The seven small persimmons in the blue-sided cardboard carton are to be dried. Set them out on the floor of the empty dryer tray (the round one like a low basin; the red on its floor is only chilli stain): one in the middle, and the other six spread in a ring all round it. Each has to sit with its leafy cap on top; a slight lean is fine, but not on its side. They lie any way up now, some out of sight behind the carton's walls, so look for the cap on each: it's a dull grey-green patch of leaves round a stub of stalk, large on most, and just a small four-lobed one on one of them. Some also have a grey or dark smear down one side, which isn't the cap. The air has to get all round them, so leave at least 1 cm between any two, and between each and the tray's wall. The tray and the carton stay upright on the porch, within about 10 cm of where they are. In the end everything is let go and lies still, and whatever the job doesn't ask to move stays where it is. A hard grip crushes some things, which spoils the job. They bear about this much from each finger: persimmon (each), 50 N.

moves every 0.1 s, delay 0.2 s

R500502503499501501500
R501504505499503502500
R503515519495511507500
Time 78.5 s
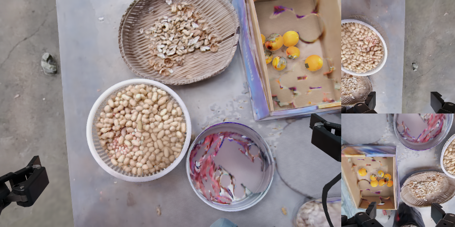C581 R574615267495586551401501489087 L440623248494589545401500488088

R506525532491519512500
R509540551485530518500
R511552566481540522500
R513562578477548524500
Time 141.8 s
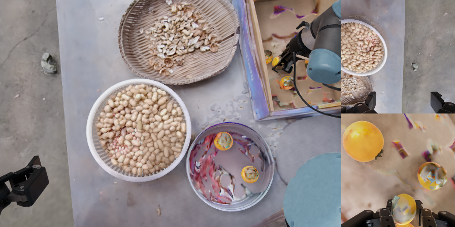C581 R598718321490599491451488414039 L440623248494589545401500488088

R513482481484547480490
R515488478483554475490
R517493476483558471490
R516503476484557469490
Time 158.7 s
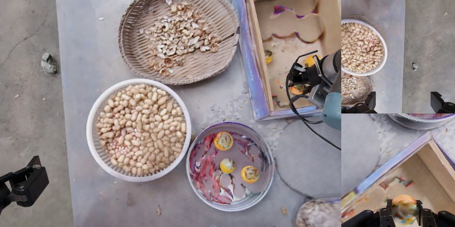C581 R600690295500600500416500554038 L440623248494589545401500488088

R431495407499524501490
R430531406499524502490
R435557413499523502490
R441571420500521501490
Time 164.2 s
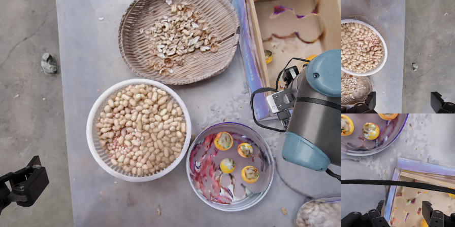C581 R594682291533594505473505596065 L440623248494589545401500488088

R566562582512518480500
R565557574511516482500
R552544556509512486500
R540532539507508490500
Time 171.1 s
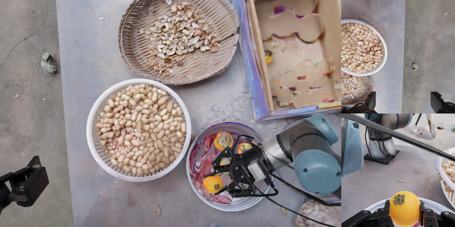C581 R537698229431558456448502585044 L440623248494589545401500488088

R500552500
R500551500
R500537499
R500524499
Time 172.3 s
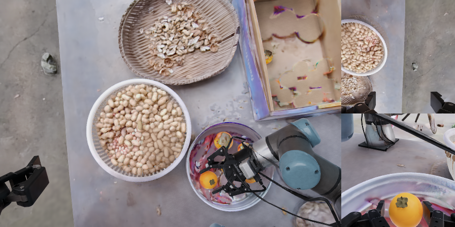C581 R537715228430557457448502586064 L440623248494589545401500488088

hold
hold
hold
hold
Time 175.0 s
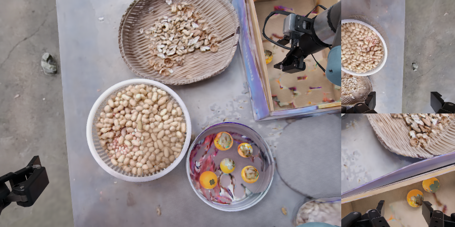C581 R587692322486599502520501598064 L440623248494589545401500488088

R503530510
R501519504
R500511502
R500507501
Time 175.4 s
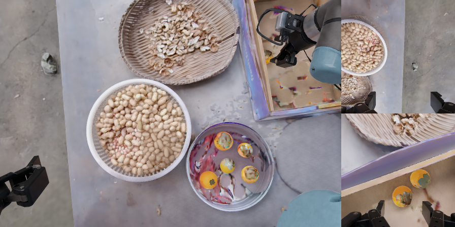C581 R589702327488599505523498597064 L440623248494589545401500488088

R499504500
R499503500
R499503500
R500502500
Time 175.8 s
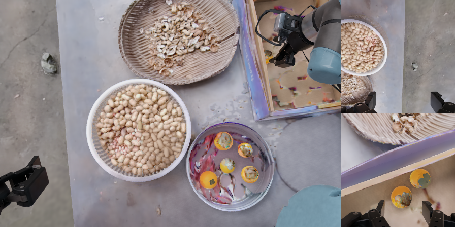C581 R589703327488599505523498597064 L440623248494589545401500488088

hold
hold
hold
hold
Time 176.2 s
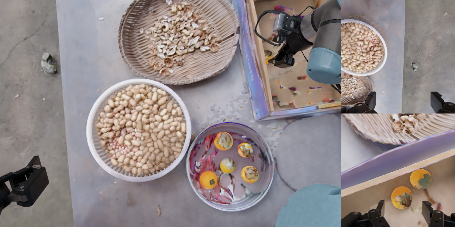C581 R589704327488599504523498597064 L440623248494589545401500488088

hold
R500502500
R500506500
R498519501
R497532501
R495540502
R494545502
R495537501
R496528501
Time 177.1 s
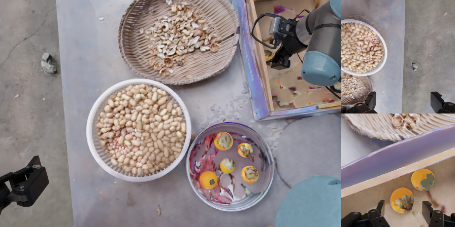C581 R588711328488599505523498597064 L440623248494589545401500488088

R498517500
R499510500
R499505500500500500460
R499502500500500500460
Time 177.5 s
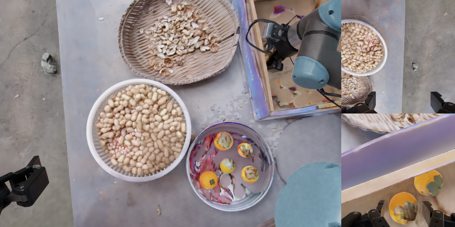C581 R587718328488599505523498597064 L440623248494589545401500488088

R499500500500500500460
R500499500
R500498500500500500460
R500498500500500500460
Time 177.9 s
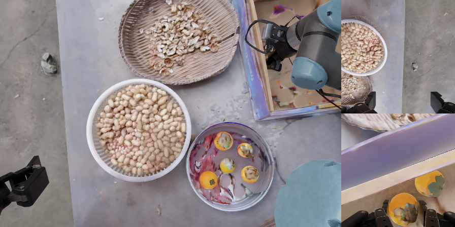C581 R587718328489599505523498597041 L440623248494589545401500488088

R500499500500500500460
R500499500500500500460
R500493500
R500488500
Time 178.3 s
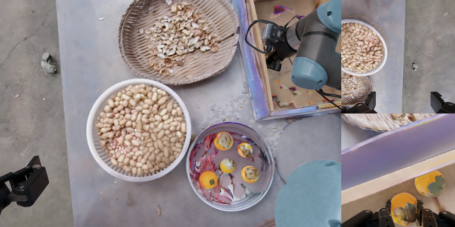C581 R587718328489599504523498597041 L440623248494589545401500488088

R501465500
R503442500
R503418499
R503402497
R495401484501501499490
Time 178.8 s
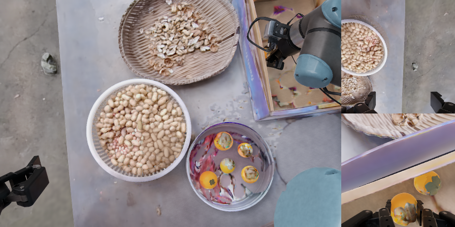C581 R587709327488599504523499597041 L440623248494589545401500488088

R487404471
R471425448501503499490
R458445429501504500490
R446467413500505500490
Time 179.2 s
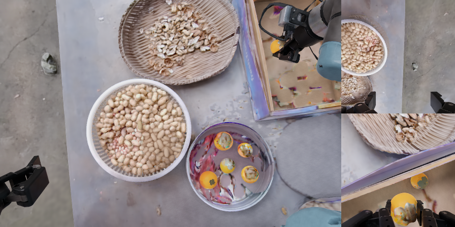C581 R586686323489599505524498597041 L440623248494589545401500488088

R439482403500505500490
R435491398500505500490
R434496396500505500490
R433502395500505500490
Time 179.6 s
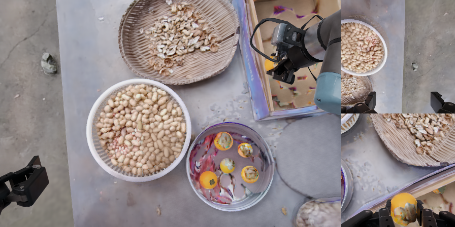C581 R572678302489599505528498596041 L440623248494589545401500488088

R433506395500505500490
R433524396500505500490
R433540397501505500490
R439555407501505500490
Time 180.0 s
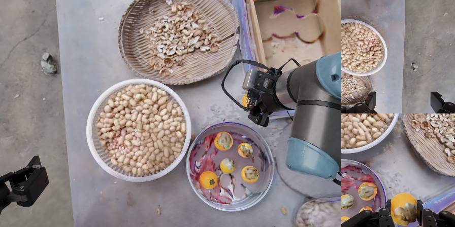C581 R556679277489599505532499595041 L440623248494589545401500488088

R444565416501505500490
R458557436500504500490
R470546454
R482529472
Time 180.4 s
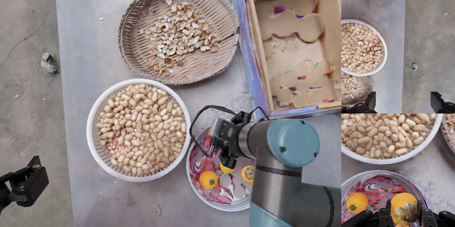C581 R541692255489599506536498593041 L440623248494589545401500488088

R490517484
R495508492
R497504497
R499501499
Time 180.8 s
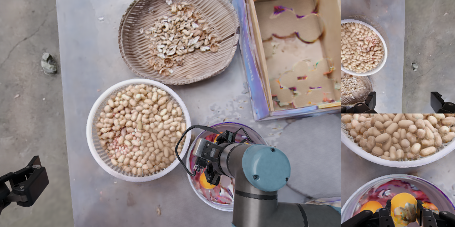C581 R537699249490599506537499593041 L440623248494589545401500488088

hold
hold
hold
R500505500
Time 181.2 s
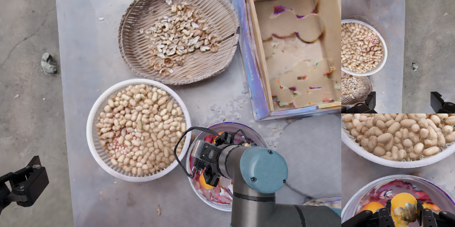C581 R536700248490599506537498593041 L440623248494589545401500488088

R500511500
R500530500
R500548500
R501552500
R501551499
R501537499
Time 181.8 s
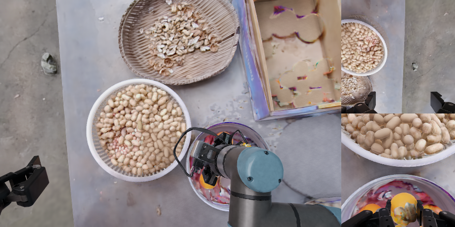C581 R536707248490599506537498593041 L440623248494589545401500488088

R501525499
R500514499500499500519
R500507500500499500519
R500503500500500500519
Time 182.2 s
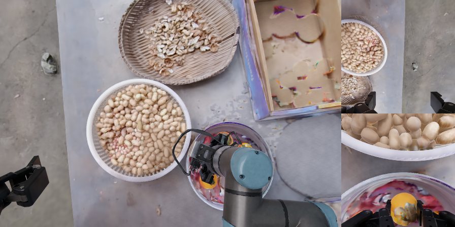C581 R536716248490599506537498593041 L440623248494589545401500488088

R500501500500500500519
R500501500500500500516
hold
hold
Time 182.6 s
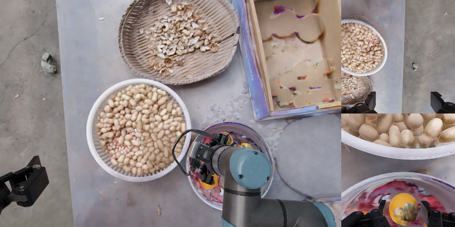C581 R536716248490599506537498593060 L440623248494589545401500488088

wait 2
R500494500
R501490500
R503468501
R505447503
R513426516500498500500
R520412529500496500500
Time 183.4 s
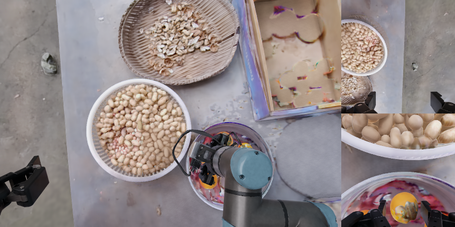C581 R537713248490599506537498593060 L440623248494589545401500488088

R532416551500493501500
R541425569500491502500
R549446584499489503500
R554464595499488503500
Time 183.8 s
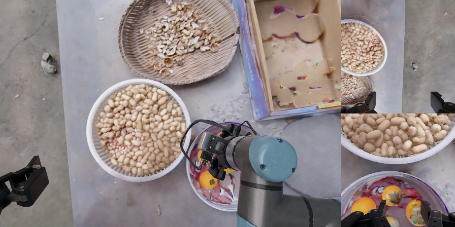C581 R542693257489599505533498594060 L440623248494589545401500488088

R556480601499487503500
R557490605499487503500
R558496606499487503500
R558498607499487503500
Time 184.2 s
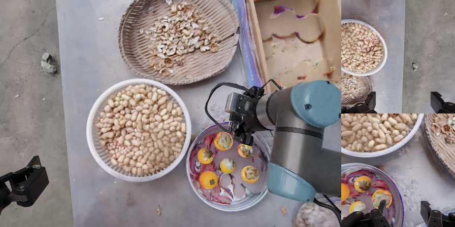C581 R555685279486599503523500597060 L440623248494589545401500488088

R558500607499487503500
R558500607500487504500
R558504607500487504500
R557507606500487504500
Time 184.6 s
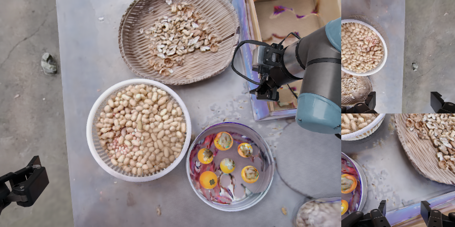C581 R569684305484599501513502599060 L440623248494589545401500488088

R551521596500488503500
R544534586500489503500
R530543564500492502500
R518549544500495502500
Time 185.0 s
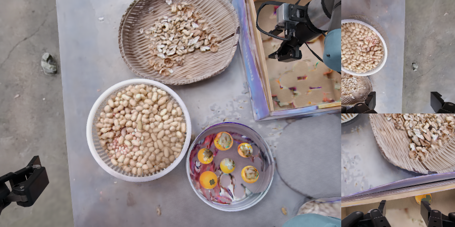C581 R582687330481598499502502600060 L440623248494589545401500488088

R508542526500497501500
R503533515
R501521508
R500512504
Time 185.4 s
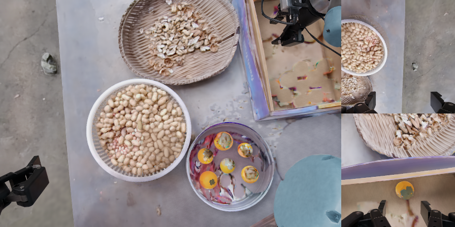C581 R586698340479598498498502600060 L440623248494589545401500488088

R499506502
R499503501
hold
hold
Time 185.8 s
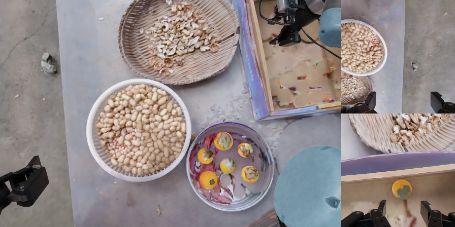C581 R586700341480598498498502600060 L440623248494589545401500488088

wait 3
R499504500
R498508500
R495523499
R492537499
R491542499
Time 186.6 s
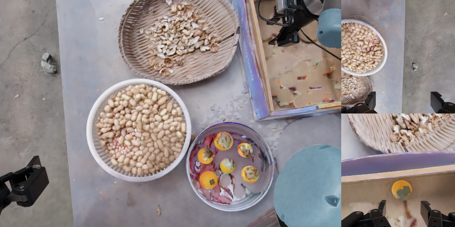C581 R586702341479598498497502600060 L440623248494589545401500488088

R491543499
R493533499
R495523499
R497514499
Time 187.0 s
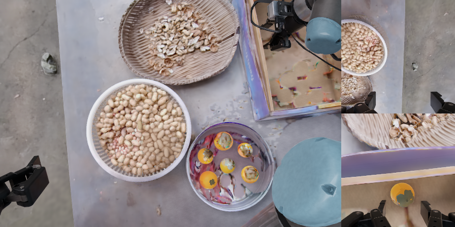C581 R584712340479598498497502600060 L440623248494589545401500488088

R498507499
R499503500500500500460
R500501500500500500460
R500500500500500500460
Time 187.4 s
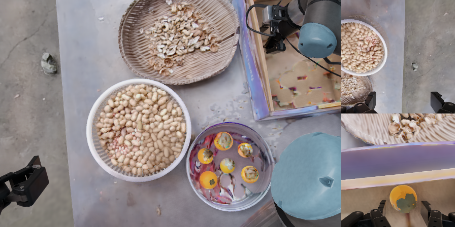C581 R583715340479598498497502600060 L440623248494589545401500488088

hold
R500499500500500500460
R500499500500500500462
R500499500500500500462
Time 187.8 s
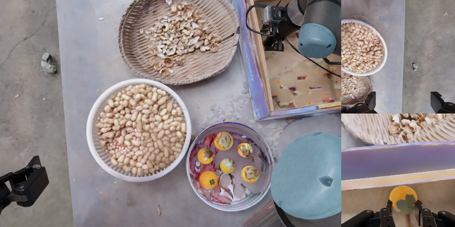C581 R583715340479598498497502600038 L440623248494589545401500488088

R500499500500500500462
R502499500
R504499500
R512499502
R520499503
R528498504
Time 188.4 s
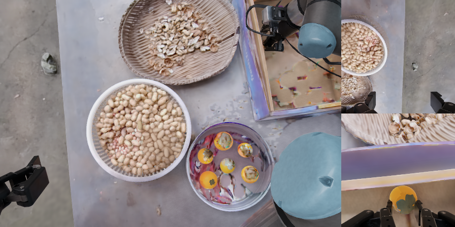C581 R583715340479598497497502600038 L440623248494589545401500488088

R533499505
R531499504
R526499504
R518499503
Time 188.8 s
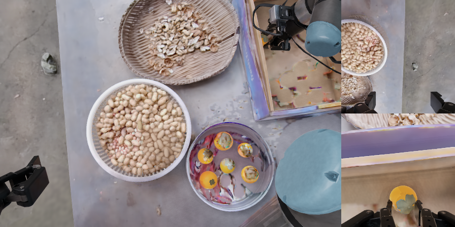C581 R589715341479598498497502600038 L440623248494589545401500488088

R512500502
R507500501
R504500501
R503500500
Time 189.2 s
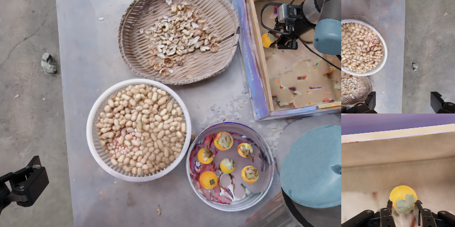C581 R593715342479598498497502600037 L440623248494589545401500488088

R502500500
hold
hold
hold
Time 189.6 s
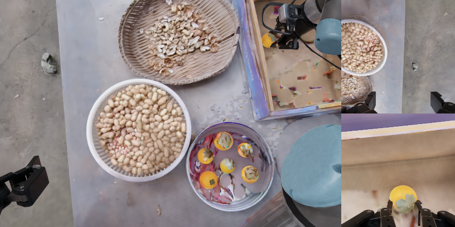C581 R594715342479598498497502600037 L440623248494589545401500488088

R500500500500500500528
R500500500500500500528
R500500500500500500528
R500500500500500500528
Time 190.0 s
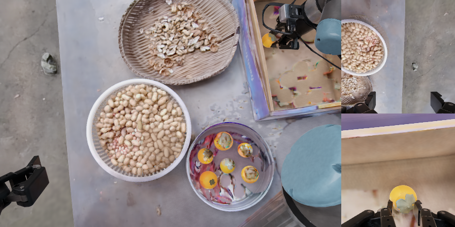C581 R594715342479598498497502600036 L440623248494589545401500488088

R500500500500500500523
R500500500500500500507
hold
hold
